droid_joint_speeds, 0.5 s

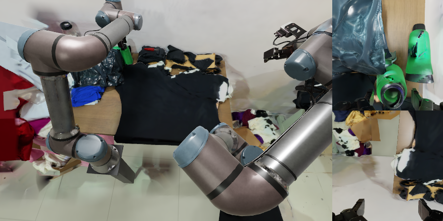R joints 45 -127 110 -94 -70 -42, 371 -405 428, 48 0 -88, -1 100 -1, 87. L joints 79 -60 77 -107 -89 80, 701 353 159, 0 0 -100, 100 0 0, 64. Camera -197 22 961, 48 2 -88, 7 -100 2

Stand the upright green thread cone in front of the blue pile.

[0.00, 0.00, 0.00, 0.00, 0.00, 0.00, 0.00, 0.00, 0.00, 0.00, 0.00, 0.00, 0.00, 0.27]
